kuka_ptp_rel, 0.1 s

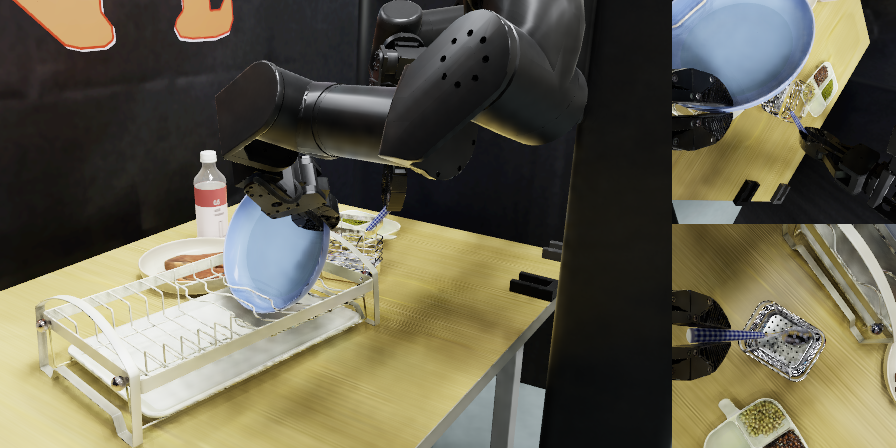R joints -40 -44 72 -115 -114 68 -66, 236 -123 139, 4 5 -100, 72 -70 0, 14. L joints 39 26 6 -131 0 33 -63, 202 130 186, 16 -79 -59, -84 -42 33, 7. Camera -364 911 522, 54 -77 -34, -82 -57 0

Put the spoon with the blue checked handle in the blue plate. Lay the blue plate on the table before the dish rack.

R: PTP_REL {A1 -0.15, A2 -0.92, A3 -0.13, A4 -1.25, A5 -1.48, A6 -0.15, A7 -1.07}
R: GRIP(0.0)
L: PTP_REL {A1 -0.51, A2 -0.23, A3 1.46, A4 2.39, A5 2.47, A6 -1.64, A7 -2.14}
L: GRIP(0.0)
